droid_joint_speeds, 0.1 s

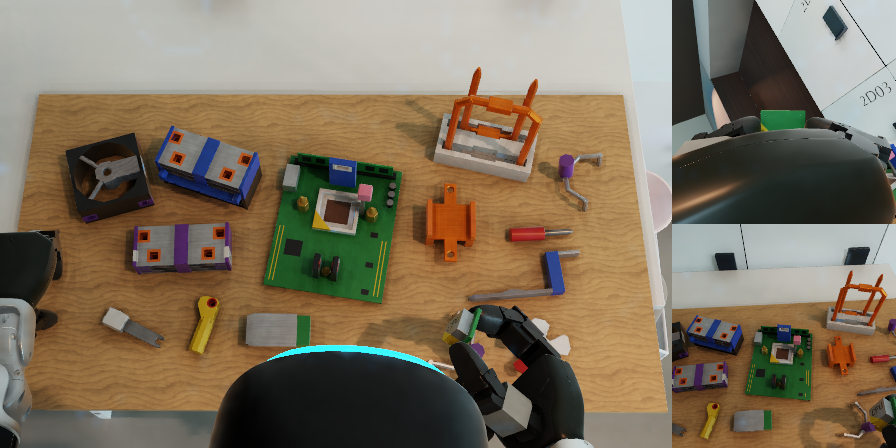R joints 36 -11 -2 -38 50 36 -2, 199 -87 157, 50 71 49, 84 -27 -47, 35, tips -31 62 136, -30 104 127, -56 40 57. L joints 9 46 -4 8 48 10 -5, 243 324 20, 3 1 -100, 100 8 3, 33, tips 3 64 132, 5 104 135, 43 42 57. Camera 0 0 859, 38 4 -92, 9 -100 -1

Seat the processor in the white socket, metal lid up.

[0.00, -0.02, 0.01, 0.00, 0.03, -0.01, -0.01, 1.00, 0.000, 0.000, 0.000, 0.000, 0.000, 0.000, 0.000, 0.000, 0.000, 0.00, 0.00, 0.00, 0.00, 0.00, 0.00, 0.00, 0.69, 0.000, 0.000, 0.000, 0.000, 0.000, 0.000, 0.000, 0.000, 0.000]
